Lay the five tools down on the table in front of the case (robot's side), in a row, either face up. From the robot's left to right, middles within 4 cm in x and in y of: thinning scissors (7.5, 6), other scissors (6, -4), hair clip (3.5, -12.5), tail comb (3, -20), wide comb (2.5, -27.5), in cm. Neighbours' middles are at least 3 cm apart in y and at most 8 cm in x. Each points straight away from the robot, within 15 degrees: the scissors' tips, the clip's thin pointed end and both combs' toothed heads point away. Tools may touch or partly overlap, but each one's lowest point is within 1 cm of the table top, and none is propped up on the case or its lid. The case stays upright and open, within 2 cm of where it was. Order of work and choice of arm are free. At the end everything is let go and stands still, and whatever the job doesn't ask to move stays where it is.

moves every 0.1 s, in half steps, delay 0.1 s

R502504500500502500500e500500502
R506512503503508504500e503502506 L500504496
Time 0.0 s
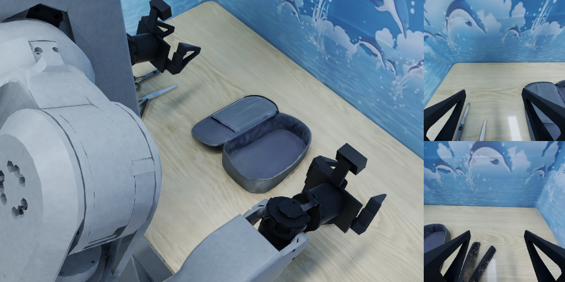C552 R564696374574533559563497422090e438690277 L483697468572534560564501423089e363689363

R509524507505516509500e506506513 L500504496
R509540511506522513500e510508519 L500504498
R508552513506528515500e511510526 L500504498
R504562513504532519500e512512530 L500504498
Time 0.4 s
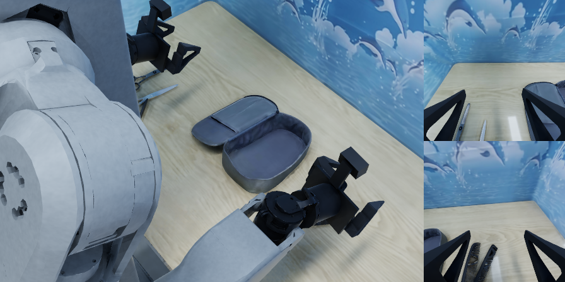C552 R565702375579537549552503415090e439690279 L483697468572534560564501423089e363689363

R496568516502532520500e514512530
R488570513499532522500e514512530
R480570512497530522500e512510530
R477566509495526522500e513510528
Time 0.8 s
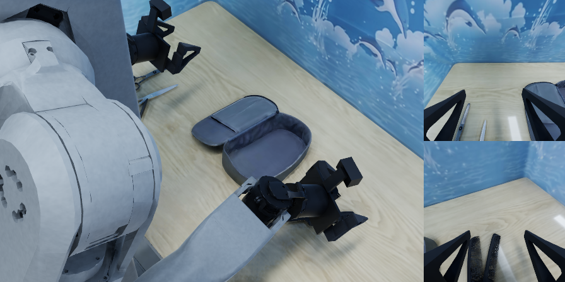C552 R563717376581550529529509405090e441692285 L483697468572534560564501423089e363689363

R475556509494522519500e511508524
R481540506494516513500e510506519
R489522507497508508500e506504513
R498508504e503502506
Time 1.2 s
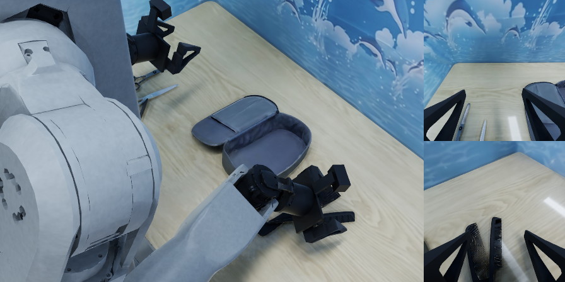C552 R558727377578561516515507401090e442694288 L483697468572534560564501423089e363689363

hold
hold
hold
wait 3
R500500500500502500460
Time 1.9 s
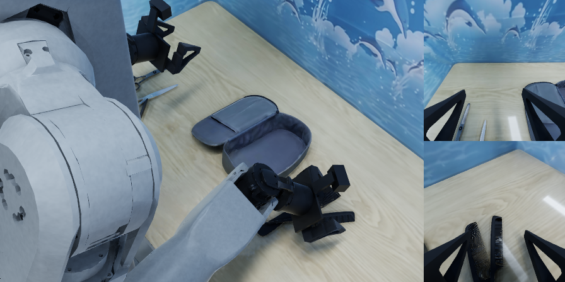C552 R558728377577562515514507401090e443694289 L483697468572534560564501423089e363689363

R500500500500502500460
R500500500500500500471
R500500500500500500491
hold
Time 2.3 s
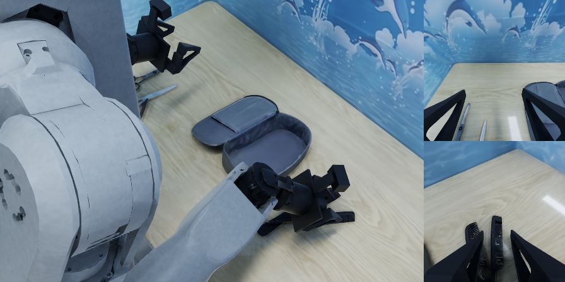C552 R558728377577562515513507401045e443694290 L483697468572534560564501423089e363689363

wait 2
R506512499
R510522499
R512526499e490500519
R510518501e485500522
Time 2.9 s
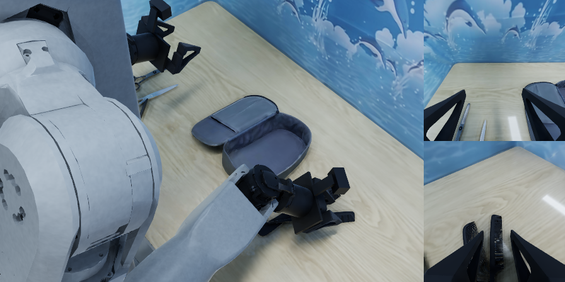C552 R559731377577562515513507401045e443694290 L483697468572534560564501423089e363689363

R506516501
R501514508
R506512503
R506512501
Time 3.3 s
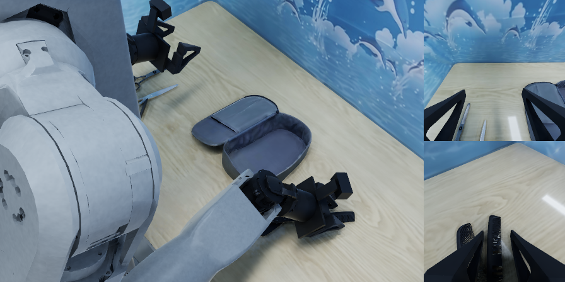C552 R560734377577562514513507401045e442694293 L483697468572534560564501423089e363689363

R506512501
R504506500e495500509
Re493500507
hold
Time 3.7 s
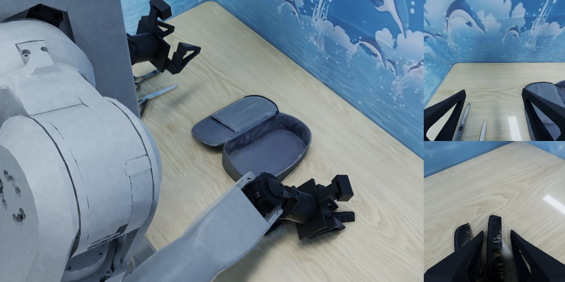C552 R562736377578562514512507401045e442694293 L483697468572534560564501423089e363689363

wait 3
R500502502
R500506500
R500504500
hold
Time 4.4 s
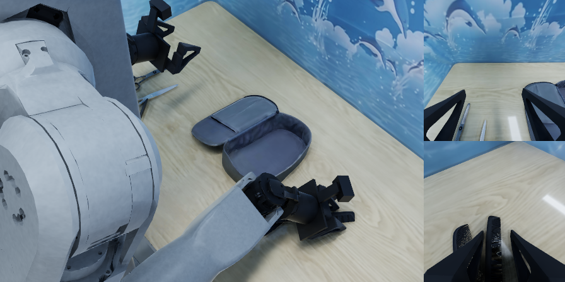C552 R562736377577562514513507401045e442694294 L483697468572534560564501423089e363689363

hold
hold
R500504500500500500492
R500506500500500500492
R500504500500500500485
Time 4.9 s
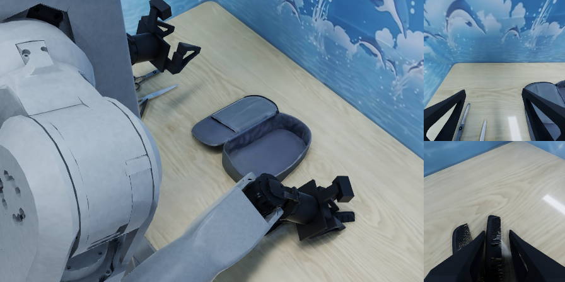C552 R561736377577562514513507401038e442694294 L483697468572534560564501423089e363689363

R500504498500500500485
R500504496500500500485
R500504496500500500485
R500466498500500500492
